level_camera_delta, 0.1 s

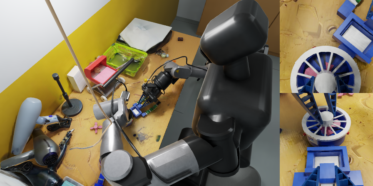R 2 817 509, -65 57 -50, -61 0 79, 18. L -85 812 441, 9 91 41, 98 0 -21, 26. Camera 866, 0 81 59, 100 0 0

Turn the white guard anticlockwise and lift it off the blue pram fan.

R502504500500500499482 L500500500500500500474
